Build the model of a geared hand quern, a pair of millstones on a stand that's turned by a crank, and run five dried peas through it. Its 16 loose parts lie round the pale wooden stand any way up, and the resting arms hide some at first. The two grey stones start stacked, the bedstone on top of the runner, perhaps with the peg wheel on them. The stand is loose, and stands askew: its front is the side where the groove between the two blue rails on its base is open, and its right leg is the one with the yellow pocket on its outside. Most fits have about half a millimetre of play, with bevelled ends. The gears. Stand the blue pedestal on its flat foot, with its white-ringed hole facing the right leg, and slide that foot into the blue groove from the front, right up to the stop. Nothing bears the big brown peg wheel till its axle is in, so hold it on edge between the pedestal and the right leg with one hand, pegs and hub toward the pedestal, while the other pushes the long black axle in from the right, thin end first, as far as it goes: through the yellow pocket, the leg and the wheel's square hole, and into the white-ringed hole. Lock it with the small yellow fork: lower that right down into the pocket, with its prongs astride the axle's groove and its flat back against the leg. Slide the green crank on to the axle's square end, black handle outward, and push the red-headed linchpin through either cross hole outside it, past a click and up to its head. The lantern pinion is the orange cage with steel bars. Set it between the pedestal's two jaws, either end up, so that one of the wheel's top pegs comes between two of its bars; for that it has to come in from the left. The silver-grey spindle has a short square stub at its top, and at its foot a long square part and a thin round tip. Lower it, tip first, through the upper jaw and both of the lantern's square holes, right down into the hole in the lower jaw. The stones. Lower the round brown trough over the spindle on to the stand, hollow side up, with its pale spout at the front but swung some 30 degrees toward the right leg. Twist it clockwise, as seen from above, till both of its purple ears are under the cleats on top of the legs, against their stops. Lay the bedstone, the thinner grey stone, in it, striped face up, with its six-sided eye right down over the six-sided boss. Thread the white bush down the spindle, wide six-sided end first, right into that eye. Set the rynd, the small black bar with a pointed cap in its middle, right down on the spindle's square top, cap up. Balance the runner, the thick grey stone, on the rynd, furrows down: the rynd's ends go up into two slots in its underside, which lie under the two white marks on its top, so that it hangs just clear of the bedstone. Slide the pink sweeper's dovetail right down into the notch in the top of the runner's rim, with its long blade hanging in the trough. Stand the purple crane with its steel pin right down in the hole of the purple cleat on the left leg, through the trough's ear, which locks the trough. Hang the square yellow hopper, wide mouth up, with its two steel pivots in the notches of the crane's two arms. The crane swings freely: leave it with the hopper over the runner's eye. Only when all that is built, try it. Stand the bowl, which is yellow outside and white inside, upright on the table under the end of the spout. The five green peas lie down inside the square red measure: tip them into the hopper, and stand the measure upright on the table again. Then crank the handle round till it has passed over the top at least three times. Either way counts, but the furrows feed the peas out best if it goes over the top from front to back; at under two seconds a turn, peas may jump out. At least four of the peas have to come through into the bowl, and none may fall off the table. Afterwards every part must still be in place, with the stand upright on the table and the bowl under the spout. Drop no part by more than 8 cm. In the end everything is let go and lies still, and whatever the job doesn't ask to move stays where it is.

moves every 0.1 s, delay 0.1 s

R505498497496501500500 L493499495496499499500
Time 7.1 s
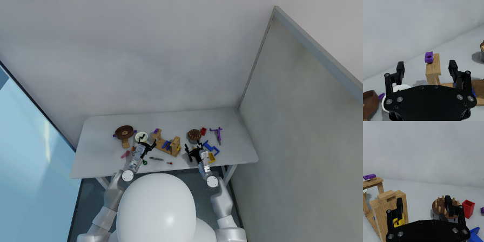C551 R519746406464493593593497536071e566757268 L454744413535491593592521467071e401754275

R510497494491501499500 L485498489491499499500
R521491487483502498500 L470493477484498498500
R529488482476503498500 L458491469478497497500
R534481478474504498500 L452487463475496496500
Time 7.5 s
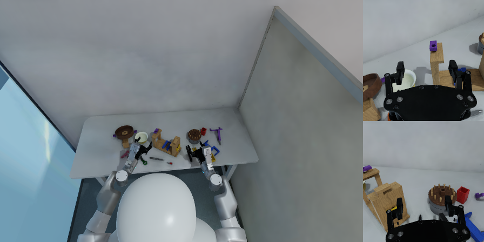C551 R526746401466519592594504534071e569756269 L444743404533513594594509466071e396752270

R536480478473504498500 L449486462473496496500
R536477480475504497500 L450485464475496497500
R535477483476504497500 L451485467477495498500
R529484486480502496500e577443530 L464487477484496498500
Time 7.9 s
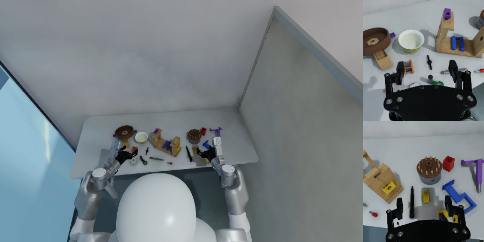C551 R538739393471551581596514526071e579749278 L423739387530550581595488472071e387747266

R527492485480502496500e567444524 L476487487491497498500e468475502
R523496487484502496500e547457517 L487495493495499500500e473479498
R518497491490501496500e528472510 L491499499
R510498498497501497500e512487504
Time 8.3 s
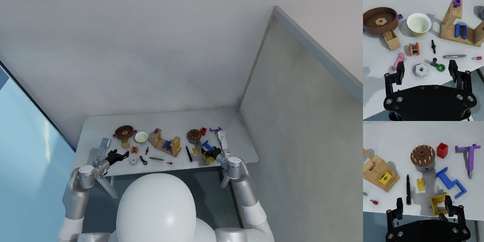C551 R544737390474563573596514523071e591740284 L419737384529554579596485475071e382743267

hold
hold
hold
hold
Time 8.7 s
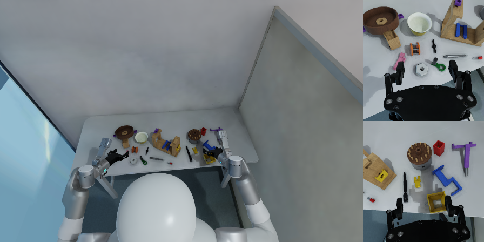C551 R544738390474564572596514523071e594737285 L419737384529554579596485475071e382743267

R502508506498497498466
R503516512496494496466
R505526519493490494477e521469516
R507532524491487492495e521461523
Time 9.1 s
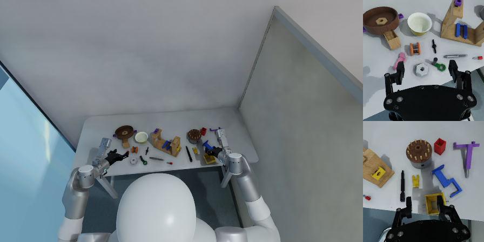C551 R545746396470570565594509533038e597730291 L419737384529554579596485475071e382743267

R511534526491488491500
R508535526491487491500
R508535527490486491500e501462537
R509534529491487491500e494462540
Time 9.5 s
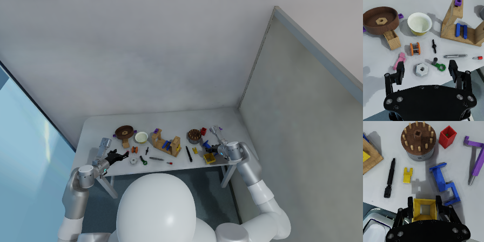C551 R548761407469582548586503551038e597716304 L419737384529554579596485475071e382743267

R512536531491486490500
R509539532489484490500
R508530526491489492500
R507519520495493494500
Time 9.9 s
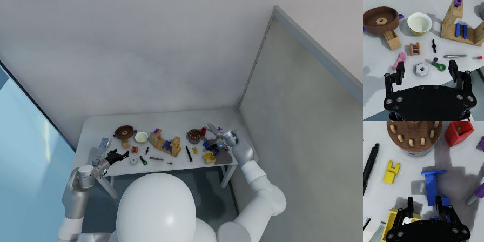C551 R550774417471590533575500566038e591707317 L419737384529554579596485475071e382743267

R504510510498496497500
R501503503
hold
hold
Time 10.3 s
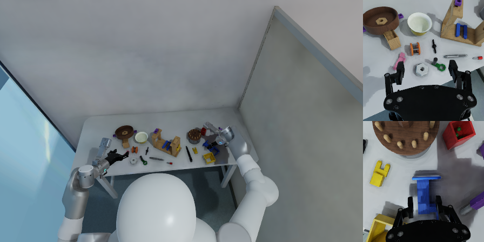C551 R551777420473591530573499568038e585705323 L419737384529554579596485475071e382743267

hold
R498503500
R497506501499501500500
R495511503
R494516504499501499500
